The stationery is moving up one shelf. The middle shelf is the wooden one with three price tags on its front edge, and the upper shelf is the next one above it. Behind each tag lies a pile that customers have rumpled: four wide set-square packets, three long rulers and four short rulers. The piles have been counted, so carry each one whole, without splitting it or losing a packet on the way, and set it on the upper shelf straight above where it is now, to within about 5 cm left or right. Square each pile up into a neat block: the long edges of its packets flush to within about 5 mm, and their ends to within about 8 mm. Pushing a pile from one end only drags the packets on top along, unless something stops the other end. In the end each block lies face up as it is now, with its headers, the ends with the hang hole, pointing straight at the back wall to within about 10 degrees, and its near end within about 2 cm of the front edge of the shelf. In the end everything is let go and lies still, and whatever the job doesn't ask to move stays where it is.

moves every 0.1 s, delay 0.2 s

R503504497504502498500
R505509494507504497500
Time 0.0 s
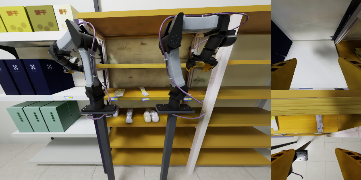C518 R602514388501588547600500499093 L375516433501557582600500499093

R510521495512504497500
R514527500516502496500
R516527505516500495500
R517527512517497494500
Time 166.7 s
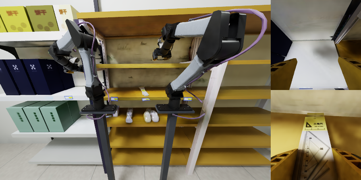C518 R550492429494553585600498509074 L375516433501557582600500499093

R519484527506505502490
R511492524504502501490
R507500522502501501490
R506498516503501501490
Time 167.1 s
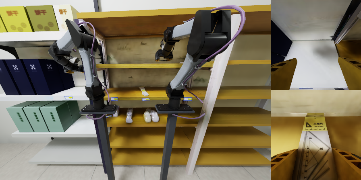C518 R557494437501553585600499500074 L375516433501557582600500499093

R504507514501500501490
R501514511499499501490
R501515509
R500515509497500501490
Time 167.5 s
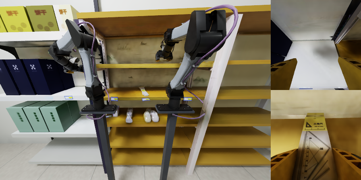C518 R559495440501552585600499499074 L375516433501557582600500499093

R501512509
R501512509498500500490
R501514507
R501514505496500500490
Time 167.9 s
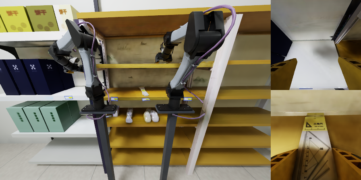C518 R559498442501552585600499499074 L375516433501557582600500499093

R501514503496500500490
R501514502495500500490
R501508502495500500490
R501503502495500500490
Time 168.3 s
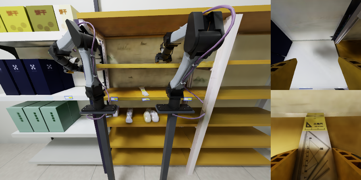C518 R559498443501551586600499500074 L375516433501557582600500499093

R501503501495500500490
R501503501495500500490
R501503499495500500490
R501503499495500500490
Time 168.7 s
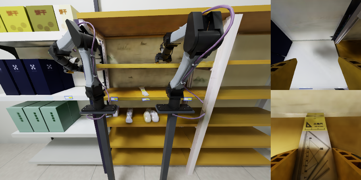C518 R559498443501552586600499500074 L375516433501557582600500499093

R501503499495500501490
R501503499495500501490
R501503499495500500490
R501503499496500500490
R501503499496500500490
R501503499496500500490
R501503499496500500490
R501503499496500500490
R501503498496500500490
R501503498497500501490
R501503498
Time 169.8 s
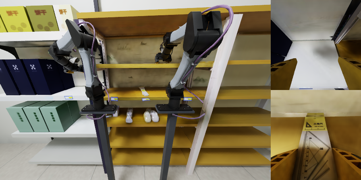C518 R559498444501553585600499500074 L375516433501557582600500499093

R501508498
R501513498
R501514498
R501516498
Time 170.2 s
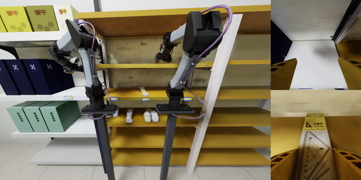C518 R559498444500553585600500500074 L375516433501557582600500499093

R501519498
R501513498497501500490
R501507497496501500490
R501507497496501500490
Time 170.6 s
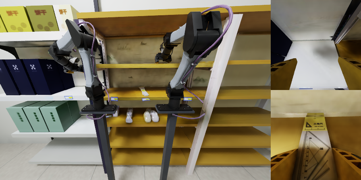C518 R559498444500552585600500500074 L375516433501557582600500499093

R501508497496501500490
R501508497496501500490
R501508497496501500490
R501508497496501500490
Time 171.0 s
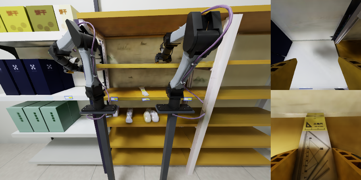C518 R559498444500552585600500500074 L375516433501557582600500499093

R501508497496501500490
R501508497496501500490
R501507497496501500490
R501507497497501500490
R501507497497501500490
R501507497497501500490
R501507497497501500490
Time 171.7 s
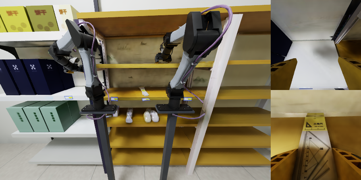C518 R559498444500553585600500500074 L375516433501557582600500499093

R501507497497501500490
R500503498498501500520
R500498499500501500520
R501498486500501500517
R501499474
R500499462501501500500
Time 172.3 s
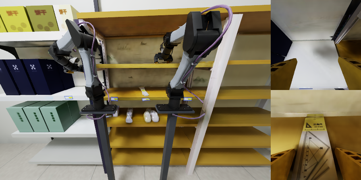C518 R559498444500553585600500500092 L375516433501557582600500499093

R500500460
R500504465502501500500
R500507475
R500511481
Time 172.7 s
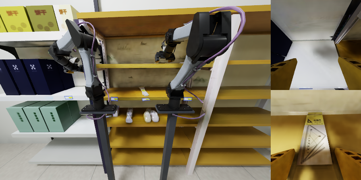C518 R559496431501551586600500499092 L375516433501557582600500499093

R500512486
R500512488
R500509490
R500509491
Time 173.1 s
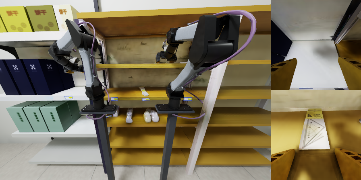C518 R559498426501551586600500499092 L375516433501557582600500499093

R500510492
R500505495
R500501497
hold
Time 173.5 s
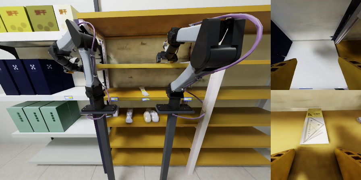C518 R559498424501550587600500499092 L375516433501557582600500499093

hold
hold
hold
hold
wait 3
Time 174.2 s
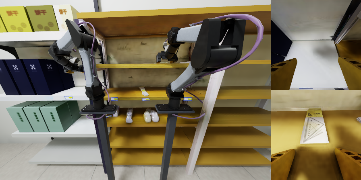C518 R559498424501550587600500499092 L375516433501557582600500499093

hold
hold
hold
hold
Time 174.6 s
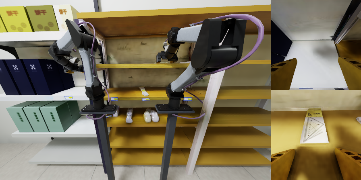C518 R559498423501550587600500499092 L375516433501557582600500499093

R500502500500499500460
R500502500500499500460
R500502501500500500460
R500502502500499500477
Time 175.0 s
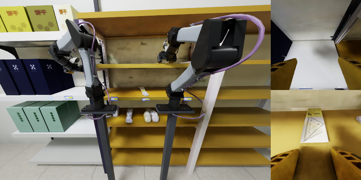C518 R559498423501550586600500499053 L375516433501557582600500499093

R500502510500500500487
R500502518
R500502525
R500502531
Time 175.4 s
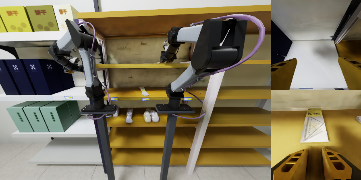C518 R559498424501550586600500499030 L375516433501557582600500499093

R500502532
R500502532
R500502532
R500502531
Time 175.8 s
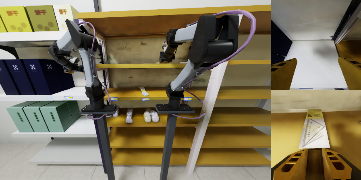C518 R559498431501551586600500499030 L375516433501557582600500499093

R500502524
R501502521
R500502520
R500502521
